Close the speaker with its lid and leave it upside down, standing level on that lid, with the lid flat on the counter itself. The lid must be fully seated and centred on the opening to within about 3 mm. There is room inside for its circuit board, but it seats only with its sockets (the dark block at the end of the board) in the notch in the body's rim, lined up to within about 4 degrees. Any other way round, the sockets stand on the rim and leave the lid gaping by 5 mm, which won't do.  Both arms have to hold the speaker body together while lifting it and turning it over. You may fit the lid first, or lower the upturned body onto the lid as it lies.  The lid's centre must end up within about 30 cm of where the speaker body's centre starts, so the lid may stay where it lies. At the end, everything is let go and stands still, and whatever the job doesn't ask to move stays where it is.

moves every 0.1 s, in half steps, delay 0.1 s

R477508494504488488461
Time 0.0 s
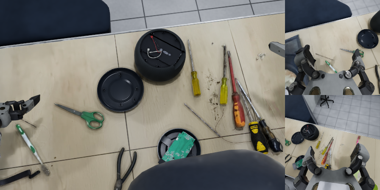C572 R584641333466555576592501540121e642660239 L419675309511559580599499488121e412683196

R455516489507476479461
R439522487508472475472e520454491
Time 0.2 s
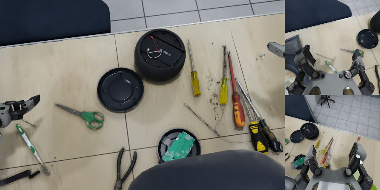C572 R578643332462555574586492550087e643657239 L419675309511559580599499488121e412683196

R435526490510472475491e521446493
R463520492505484481500
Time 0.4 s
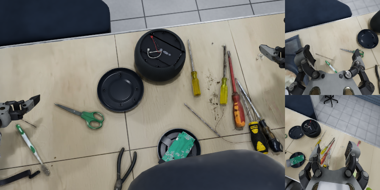C572 R573645331461556573582484556082e644655238 L419675309511559580599499488121e412683196

R459520490504484484500
R445520489507478483500
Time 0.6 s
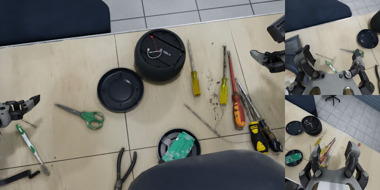C572 R568648330460557571576478561082e644653240 L419675309511559580599499488121e412683196

R445522489506480487500e495496517
R445520487506480489500e493500519
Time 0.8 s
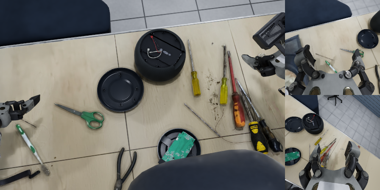C572 R563651329457558570571473565082e643653241 L419675309511559580599499488121e412683196

R442526485506478485500
R442526485506480487500
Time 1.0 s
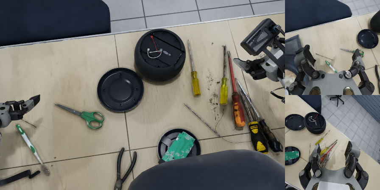C572 R558653328456558568564468570082e642654244 L419675309511559580599499488121e412683196

R438526482506478487500
R437530478504476486500
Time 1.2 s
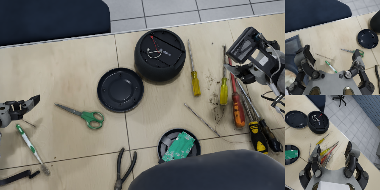C572 R552656326454559566557463573082e639656247 L419675309511559580599499488121e412683196

R435530478504476488500e481510529
R437530476504478488500e482506527
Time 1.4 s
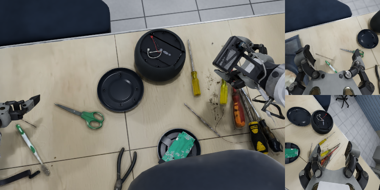C572 R547659324452560563551461576082e638657249 L419675309511559580599499488121e412683196

R437532474504478486500
R436534470504476486500
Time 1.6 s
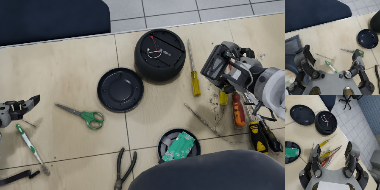C572 R542662322450562561544457579082e636658251 L419675309511559580599499488121e412683196

R458520481501484492500
R461522478499486494500
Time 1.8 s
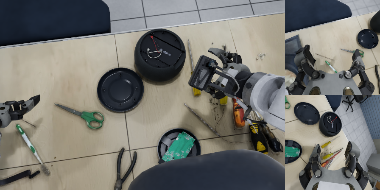C572 R537665320448563558537456582082e634660254 L419675309511559580599499488121e412683196

R452528472502482490500e484500522
R441538464502476488500e478500527
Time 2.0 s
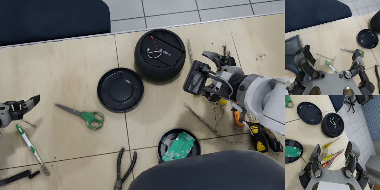C572 R531669316447565554529454584082e631660256 L419675309511559580599499488121e412683196

R461520478501484492500
R464522474499484492500
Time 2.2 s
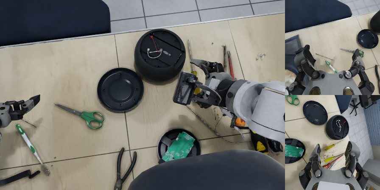C572 R528671314446566552524453585082e630661258 L419675309511559580599499488121e412683196

R457530467500480488500
R448538457498478486500
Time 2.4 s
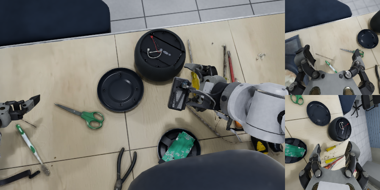C572 R525674311446569548516452586082e628662260 L419675309511559580599499488121e412683196

R451536454498476486500e475492531
R453536452496476485500e477486531
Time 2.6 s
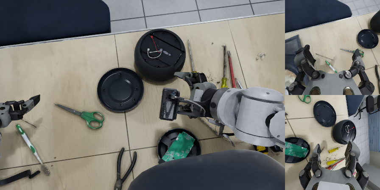C572 R519679305446573542504453588082e624662263 L419675309511559580599499488121e412683196

R464534460496478485500
R465534454497478483500
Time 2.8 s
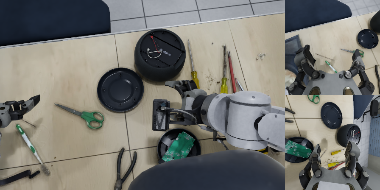C572 R515682301447576537495454589082e621662266 L419675309511559580599499488121e412683196

R468536446495476481500
R473528455496480485500e479474529
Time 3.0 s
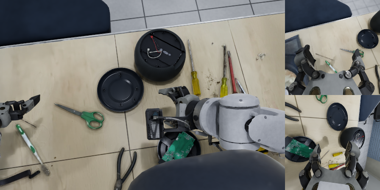C572 R512686296449580531485456589082e619661268 L419675309511559580599499488121e412683196

R478526456497480483500e479462533
R484530449496476475500
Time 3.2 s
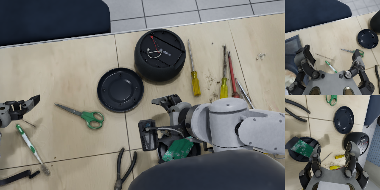C572 R511688293451583528479458588082e616659271 L419675309511559580599499488121e412683196

R487520464497482483500
R490518462499482484500
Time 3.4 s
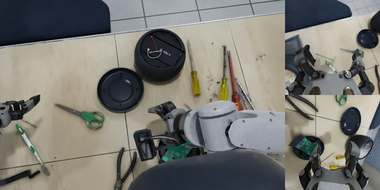C572 R510691287456587522468462587082e613657274 L419675309511559580599499488121e412683196

R496526451496478475500e469456532
R495528441496472471500e460442538
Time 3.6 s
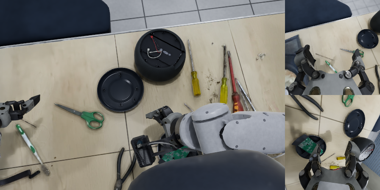C572 R510694281463591516457468584082e609653277 L419675309511559580599499488121e412683196

R503522452501474470500
R511520453499474469500
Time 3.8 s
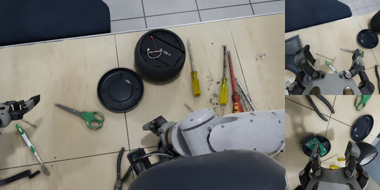C572 R511696277470594514449472581082e606650279 L419675309511559580599499488121e412683196

R511518453499474469500e453442529
R514516460501474470500e451420529
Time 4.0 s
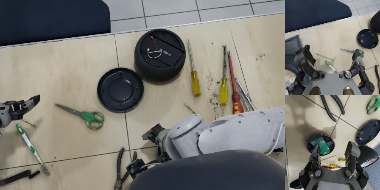C572 R512698272479597510439479577082e601645282 L419675309511559580599499488121e412683196

R519514467505476470500
R513508484505486481500
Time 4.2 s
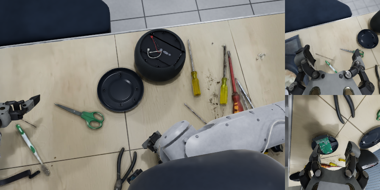C572 R514700268488599509431485571082e597639284 L419675309511559580599499488121e412683196

R511506483503486482500e466444509
R515506482503484480500e462438508
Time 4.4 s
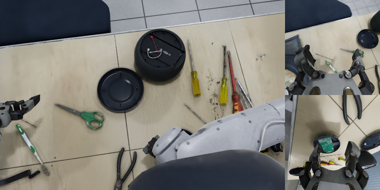C572 R515701266493599509428489568082e593634285 L419675309511559580599499488121e412683196

R516504486505484481500
R514504490504488486500
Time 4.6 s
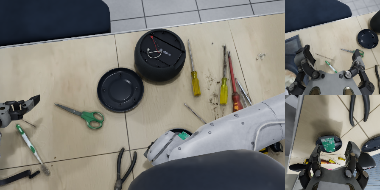C572 R517701265500600510423494564082e590630286 L419675309511559580599499488121e412683196

R509506491502492490500e478454499
R509506491501494492500e480444497
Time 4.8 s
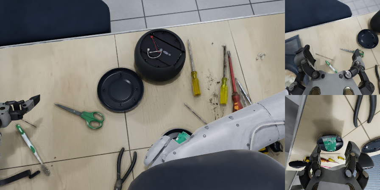C572 R518702263503600509421496562082e588626286 L419675309511559580599499488121e412683196

R510502498505494493500
R511502496503494494500
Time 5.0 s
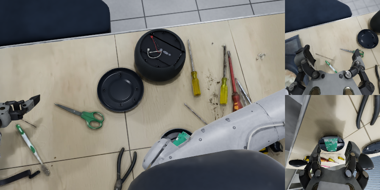C572 R519702263505599511420497560082e586622286 L419675309511559580599499488121e412683196

R509504491501494494500e483458493
R509504493501496494500e477446490
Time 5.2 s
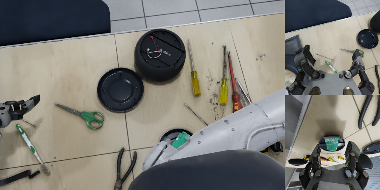C572 R520703262507599511419499558082e584618285 L419675309511559580599499488121e412683196

R506500501503498494500
hold
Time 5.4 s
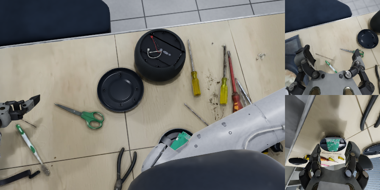C572 R521703261508599512418500558082e583615285 L419675309511559580599499488121e412683196

hold
hold
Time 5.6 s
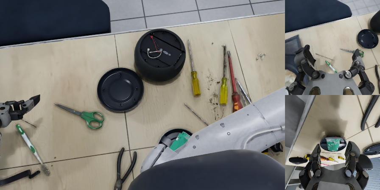C572 R521703262508599512418500558082e583615285 L419675309511559580599499488121e412683196

hold
R499514496500502500500
R495524491500504500500
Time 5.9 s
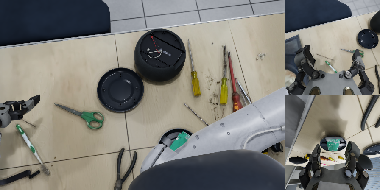C572 R520704261508599512419500559082e582616285 L419675309511559580599499488121e412683196

R496528487e472482496
R495520491500502500500e473466490
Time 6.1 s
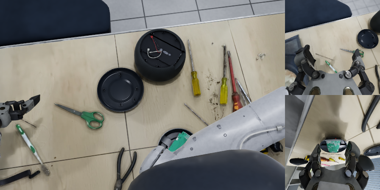C572 R520706260508599510420500559082e580615284 L419675309511559580599499488121e412683196

R500514502
R500514502
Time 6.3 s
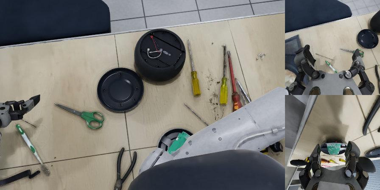C572 R520708260509599512420500560082e578613284 L419675309511559580599499488121e412683196

R500514500e489482494
R500514498e487478492
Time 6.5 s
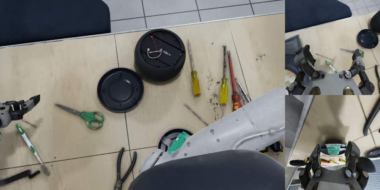C572 R519709259508599511420500560082e577611283 L419675309511559580599499488121e412683196

R501512504
R502512502
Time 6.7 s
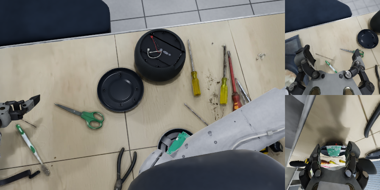C572 R520711260509599512420500560082e576610283 L419675309511559580599499488121e412683196

R500510500
R500506498
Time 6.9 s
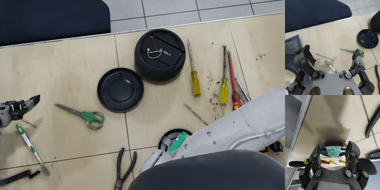C572 R520711260509599512420500560082e575611283 L419675309511559580599499488121e412683196

Re496492497
Re496492497
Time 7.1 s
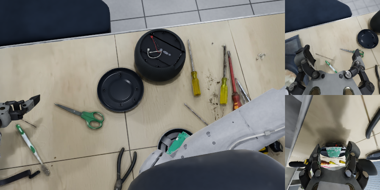C572 R520712260509599512420500560082e575610283 L419675309511559580599499488121e412683196

hold
hold
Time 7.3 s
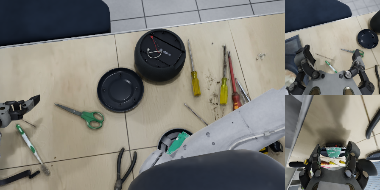C572 R520712260509599512420500560082e575610283 L419675309511559580599499488121e412683196

hold
R496500497500500500460
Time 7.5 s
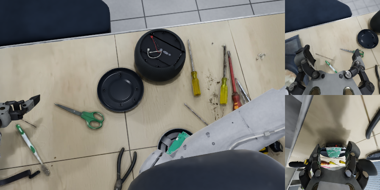C572 R520712260509599512420500560082e575610283 L419675309511559580599499488121e412683196

R494502497500500500460
R496502499500500500460
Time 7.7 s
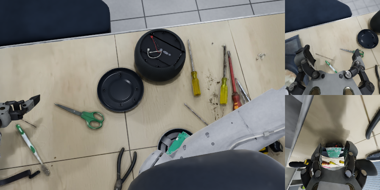C572 R519712260509599512420500560056e574610283 L419675309511559580599499488121e412683196

R498500500500500502475
R498480500500500502474
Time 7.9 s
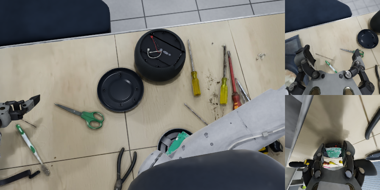C572 R519712260509599512420500560056e574610283 L419675309511559580599499488121e412683196

R500460498500500500475
R493452505500510500490
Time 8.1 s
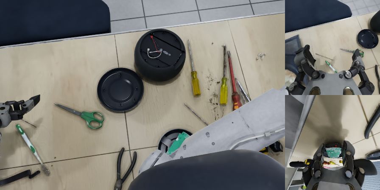C572 R519708259509599511420500560056e575608282 L419675309511559580599499488121e412683196

R488456510500522500490
R481468517502532502490e490466484
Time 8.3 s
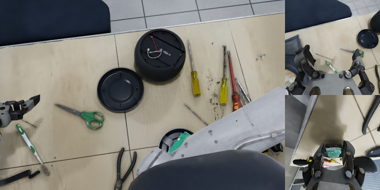C572 R518704260510599509427501569056e575604281 L419675309511559580599499488121e412683196

R479478517502536502490e482468485
R481484517504538501490
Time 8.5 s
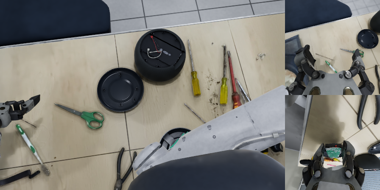C572 R516702261511599509437500578056e574602280 L419675309511559580599499488121e412683196

R481488517502538498490
R482492513500538500490
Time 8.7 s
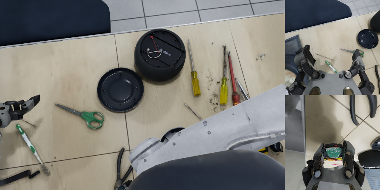C572 R515701262512599508446500584056e573601279 L419675309511559580599499488121e412683196

R482494513502540500490
R486496510500538500490e483488491
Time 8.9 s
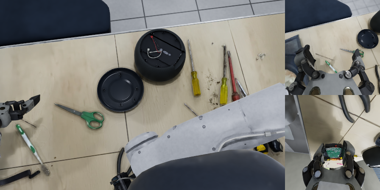C572 R512700264513599505462500593056e571601279 L419675309511559580599499488121e412683196

R486496510500538500490e483486491
R489496517502538500490
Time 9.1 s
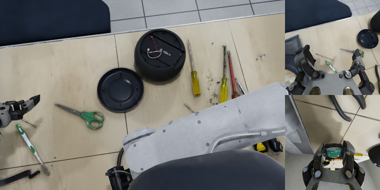C572 R511700264514599504472500596056e570600278 L419675309511559580599499488121e412683196

R490498515500538500490
R492500513500540500490
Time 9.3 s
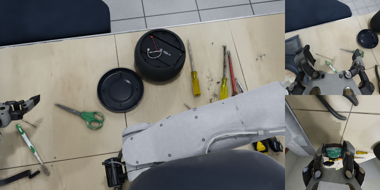C572 R510699266514599502490499599056e570600278 L419675309511559580599499488121e412683196

R492500513500540500490
R494500513500538498490
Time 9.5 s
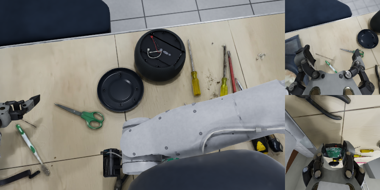C572 R509699267514599501501499600056e569601278 L419675309511559580599499488121e412683196

R496500516500538498490e496498497
R498502516498538500490e500498498
